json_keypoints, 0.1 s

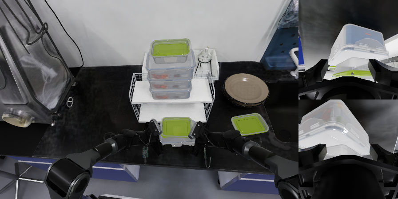R 322 -52 87, 30 67 -68, -91 42 1, 86. L 315 64 93, 36 -67 -65, 88 48 0, 85. Camera 3 5 813, 59 18 -79, 12 -98 -13
{"right": {"points": [286.3, -132.9, 168.0, 370.3, -74.5, 86.0, 274.2, -30.4, 87.1]}, "left": {"points": [272.5, 144.1, 171.0, 361.7, 89.1, 92.3, 269.2, 39.1, 92.7]}}

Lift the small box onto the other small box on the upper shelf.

{"right": {"points": [282.8, -123.0, 173.8, 366.5, -62.0, 93.4, 269.7, -19.3, 94.6]}, "left": {"points": [273.3, 136.7, 172.9, 360.3, 76.8, 95.2, 265.3, 30.4, 96.5]}}
